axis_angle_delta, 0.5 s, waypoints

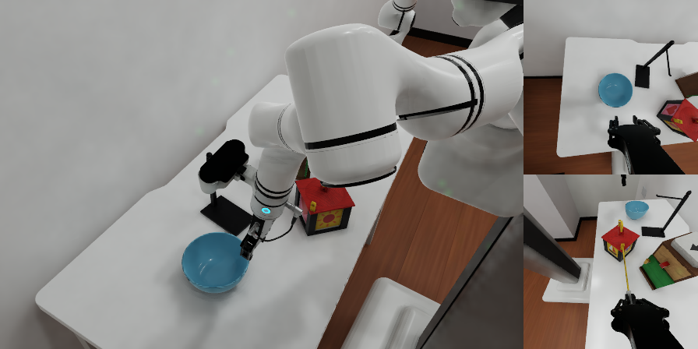R 274 -237 121, -1 50 -87, 100 2 0, 10. L 295 295 186, 20 -7 -98, 0 -100 7, 43. Camera 53 686 799, 37 -63 -68, -85 -52 1

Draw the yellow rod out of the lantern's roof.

right position: -0.1 -2.0 -0.1; rotation: 0.11 -0.48 -0.87 1.0; gripper: 0.0
left position: 0.0 0.0 0.0; rotation: -0.94 -0.25 -0.22 0.1; gripper: 4.4
